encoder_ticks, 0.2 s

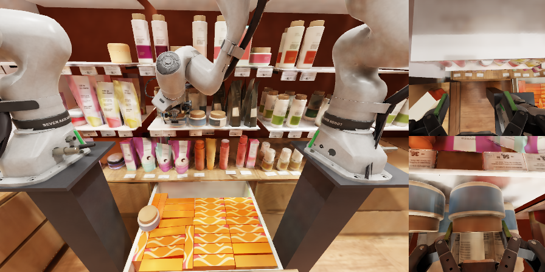R joints 86 34 -11 -114 -72 139 -46, 277 113 617, 74 8 -67, -11 99 0, 76. L joints 27 -86 32 -157 15 97 39, 137 683 956, 49 -1 -87, 1 -100 2, 91. Camera -427 -3 851, 89 -3 -46, -2 -100 1
3025,2432,1923,755,1228,3629,1524,76,2351,1066,2416,262,2221,3152,2487,91

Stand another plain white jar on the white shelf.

3025,2428,1923,751,1228,3628,1524,36,2351,1066,2416,262,2221,3152,2487,91
